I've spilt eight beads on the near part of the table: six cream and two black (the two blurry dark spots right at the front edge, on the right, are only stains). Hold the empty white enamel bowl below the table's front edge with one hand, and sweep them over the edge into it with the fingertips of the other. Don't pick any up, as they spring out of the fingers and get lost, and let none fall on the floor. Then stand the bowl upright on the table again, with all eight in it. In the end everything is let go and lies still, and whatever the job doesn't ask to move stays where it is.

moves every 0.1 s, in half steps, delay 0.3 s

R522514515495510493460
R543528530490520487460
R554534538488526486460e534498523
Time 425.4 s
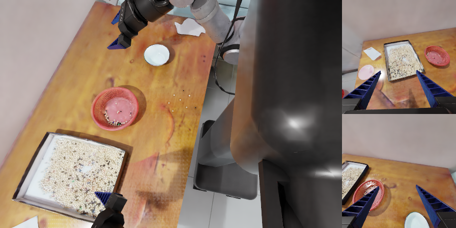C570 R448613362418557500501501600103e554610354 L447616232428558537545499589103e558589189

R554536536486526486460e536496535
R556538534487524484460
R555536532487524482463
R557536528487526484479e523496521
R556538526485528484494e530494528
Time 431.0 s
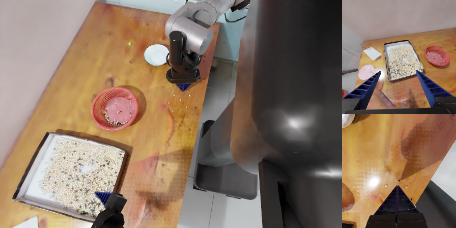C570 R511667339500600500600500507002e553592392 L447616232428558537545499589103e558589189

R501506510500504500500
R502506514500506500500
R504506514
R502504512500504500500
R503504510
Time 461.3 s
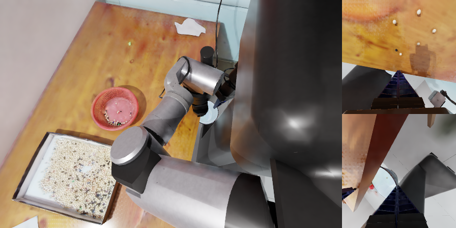C570 R548687326457587476577549541003e616575366 L530671322513599508489493599002e488586259

L464480505503506504500
L470492513503510504500
L473498512503512504500e498498502
L472498514503512506500e500498502
L473500512503512506500
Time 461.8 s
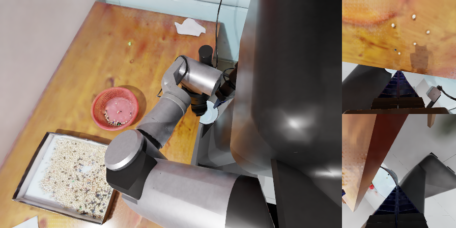C570 R548687326457587476577549541003e616575366 L528667322514599510492491599002e486585258

L473500512503512504500
L474500514503512504500
L472500514503510506500
L474500514505510505500
L476498514505512503500
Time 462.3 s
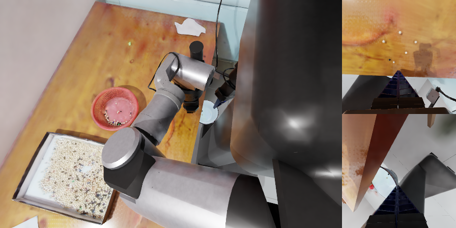C570 R548687326457587476577549541003e616575366 L521668324511599511503489599002e485583259

L472500512503512504500
L470500513503512506500
L472500514503512506500
L474498514503512504500
L474498514503512504500
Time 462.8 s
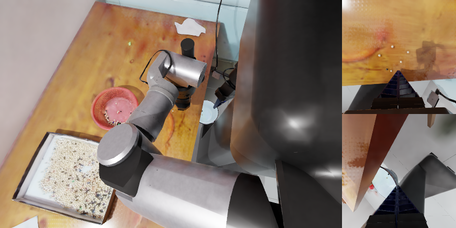C570 R548687326457587476577549541003e616575366 L514668327508599512514486598002e484581260

L474498514503512506500
L474500514503512506500
L476500514505512503500
L487510508502506502500
L496518503
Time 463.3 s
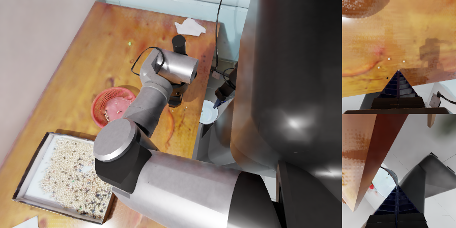C570 R548687326457587476577549541003e616575366 L507668330505599514525485596002e483579261

L510514499
L514506498
L524500496
L529500492
L531502491
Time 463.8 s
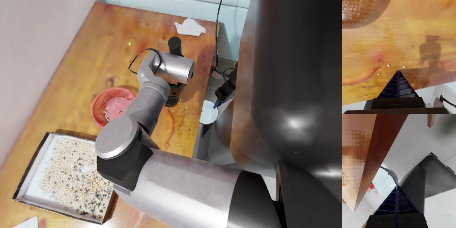C570 R548687326457587476577549541003e616575366 L505670331504599515529485595002e483579262

L531502491
L531500489
L535500491
L525500492
L525500492
